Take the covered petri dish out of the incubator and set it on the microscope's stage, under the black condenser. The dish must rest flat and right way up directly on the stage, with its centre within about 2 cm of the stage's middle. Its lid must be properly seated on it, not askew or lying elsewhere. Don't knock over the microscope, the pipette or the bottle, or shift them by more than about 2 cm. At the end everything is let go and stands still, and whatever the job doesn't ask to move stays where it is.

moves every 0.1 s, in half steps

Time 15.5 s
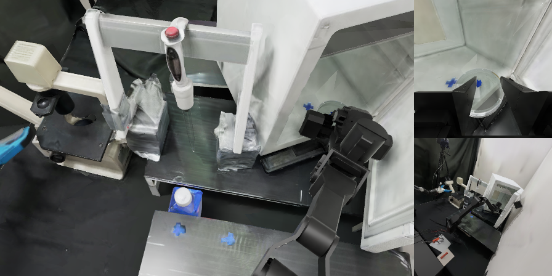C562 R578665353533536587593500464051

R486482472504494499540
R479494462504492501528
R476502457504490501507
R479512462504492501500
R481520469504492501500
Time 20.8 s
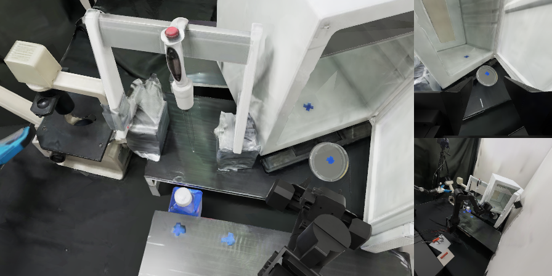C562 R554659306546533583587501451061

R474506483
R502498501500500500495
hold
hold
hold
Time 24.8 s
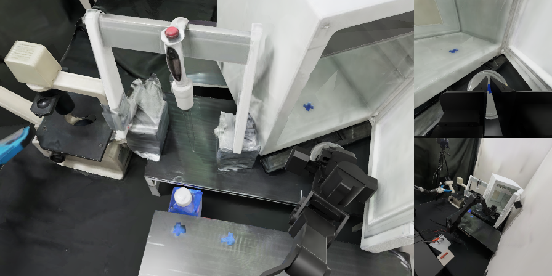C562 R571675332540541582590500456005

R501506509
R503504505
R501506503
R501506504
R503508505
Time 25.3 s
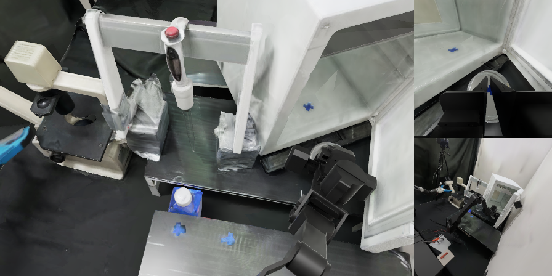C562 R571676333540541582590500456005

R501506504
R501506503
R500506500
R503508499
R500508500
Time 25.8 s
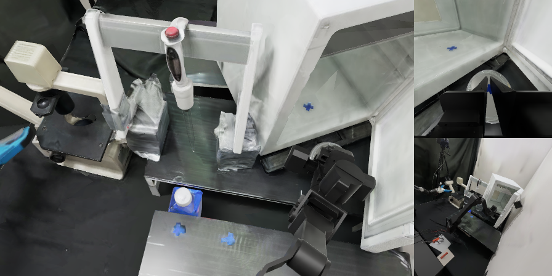C562 R572678334540541582590500456005

R500506500
R500506500
R500506500
R501508498
R498508499
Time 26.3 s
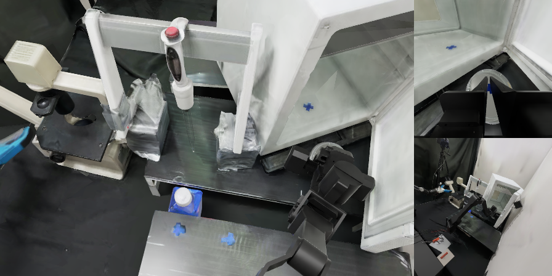C562 R572678334540540582590500456005

R498506499
R501510498
R501510498
R500500500
R500500500
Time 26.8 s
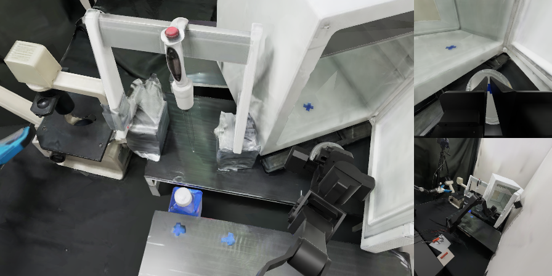C562 R572678334540540582590500456005

hold
R501504498
hold
R500508494500504500500
R499512489501508498500
R501512485500510500500
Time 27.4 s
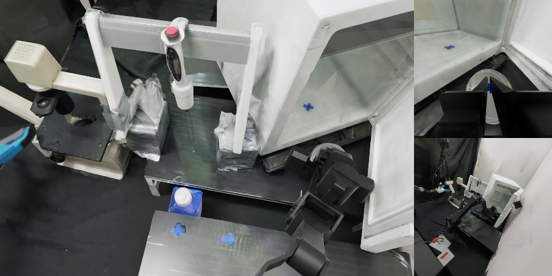C562 R572679333544539581588499453005

R499512485500508500500
R499512485499508502500
R499512485499510502500
R499512485497510501500
R499512485497510501500
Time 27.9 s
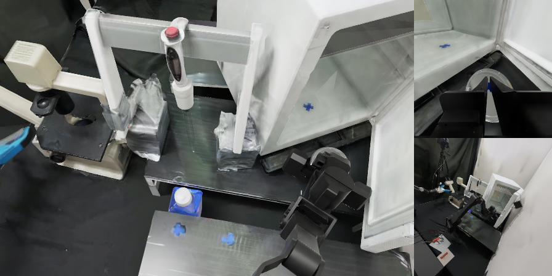C562 R572679330549538578585499447005

R499512485497508501500
R499514483497510501500
R497512489
R498510493
R499510496
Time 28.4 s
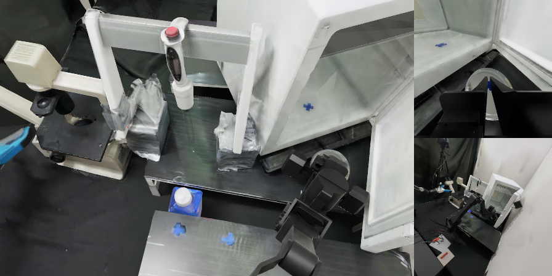C562 R572680328554538575582499442005

R499508496
R497510497
R499510496
R499510496
R499508496
R497510497
R496512492
R496514486499504502500
R495514484499508502500
R497516482497508501500
R497518482497508501500
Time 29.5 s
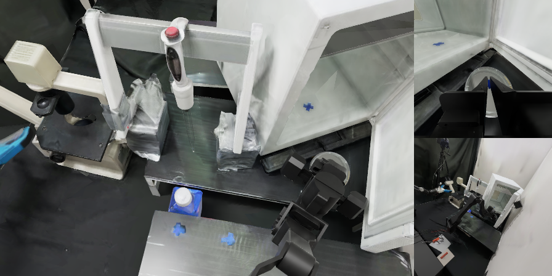C562 R572680326557537573579499439005

R495518484497506503500
R497510491
hold
hold
hold
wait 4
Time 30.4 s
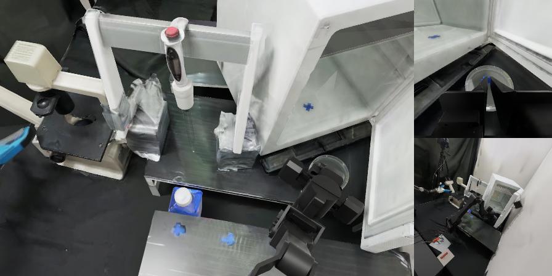C562 R571684324558540571578499437005

R496500492501500498540
R494498487503500499540
R485498481505500497540
R481498473505500497540
R480502472505498497531
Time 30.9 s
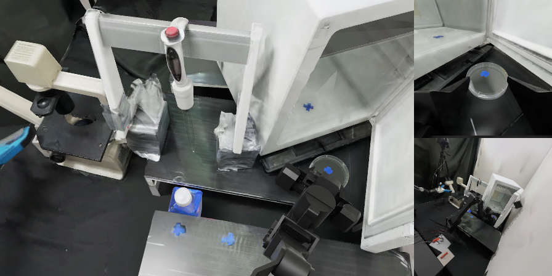C562 R568683319559537572578499437079

R480502472505498497515
R482506477
R485510481505500497500
R492512487
R494516492
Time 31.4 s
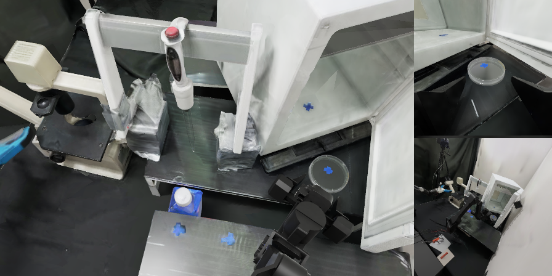C562 R564685314559533574578500437086

R497512497
R499508497
hold
hold
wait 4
R505506510
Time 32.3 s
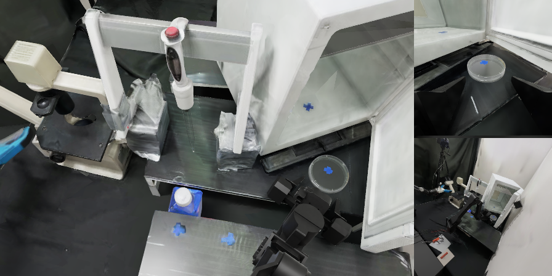C562 R564687314559534574578500437086

R510512520503502499500
R514512521
R512508521
R512506516
R511504512
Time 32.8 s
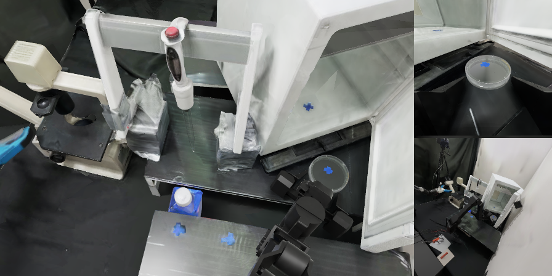C562 R567689319560532573577501437086

R508502509
R507502511
R506504508
R501508503
R500506500500500500495
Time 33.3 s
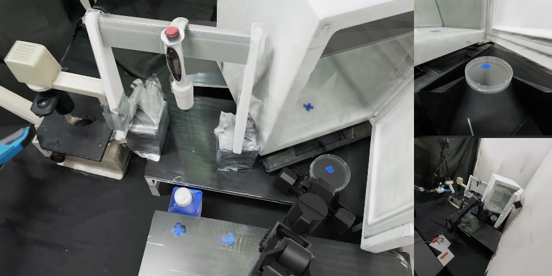C562 R569689320560531573577501437086

R500506500499500502495
R498506499497498501492
R499506497497500501495
R499506497499500502495
R498504499500500500506
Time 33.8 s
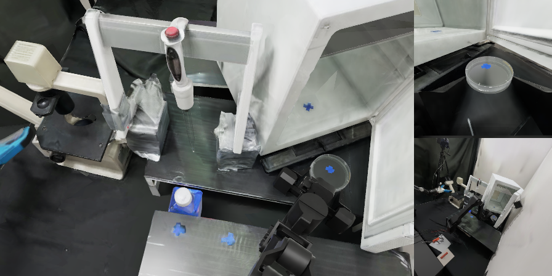C562 R569689321560531574577501437084

R498506499
R499504497
R499504497
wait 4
R497496495500500500500
R496488492503500497500
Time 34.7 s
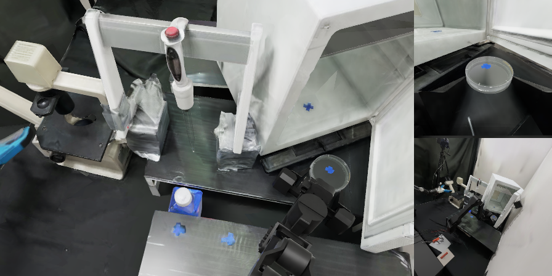C562 R568689320560531574577501437084

R489484488
R487480483503500499500
R493484489
R498488499
R501492503
